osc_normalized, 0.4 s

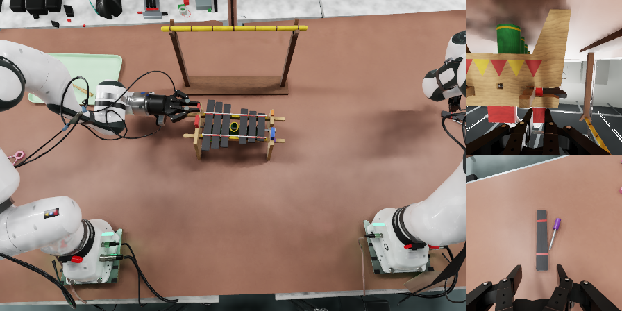R 458 -843 82, -14 -47 -87, -95 32 -2, 57. L 445 150 149, -10 -99 0, 99 -10 0, 20. Camera -90 16 1039, 36 1 -93, -3 -100 -2

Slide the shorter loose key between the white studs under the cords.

[-0.015, -0.056, -0.174, 0.004, 0.026, -0.001, -0.27, 0.000, 0.000, 0.000, 0.000, 0.000, 0.000, 1.00]
